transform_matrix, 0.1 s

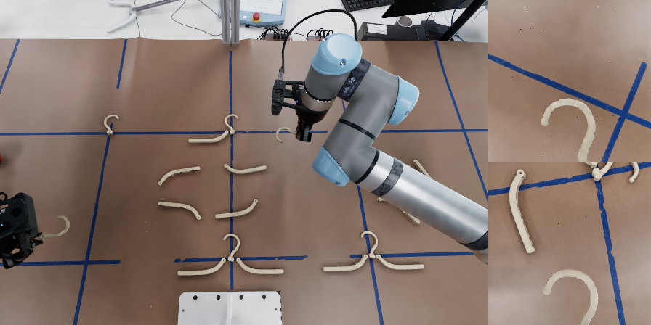R 530 -206 130, 0 0 -100, 98 -18 0, 17. L 261 459 126, 0 0 -100, -93 -38 0, 17. Camera 190 -22 798, 36 -3 -93, -3 -100 2
right matrix: 0.180 0.984 -0.003 0.530 0.984 -0.180 -0.003 -0.206 -0.003 -0.002 -1.000 0.130; gripper: 0.017
left matrix: 0.379 -0.925 0.002 0.261 -0.925 -0.379 0.001 0.459 0.000 -0.003 -1.000 0.126; gripper: 0.017

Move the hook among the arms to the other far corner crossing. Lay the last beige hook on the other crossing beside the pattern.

right matrix: 0.332 0.943 -0.003 0.538 0.943 -0.332 -0.002 -0.229 -0.003 -0.002 -1.000 0.120; gripper: 0.000
left matrix: 0.459 -0.888 0.002 0.254 -0.888 -0.459 0.002 0.451 0.000 -0.003 -1.000 0.116; gripper: 0.000
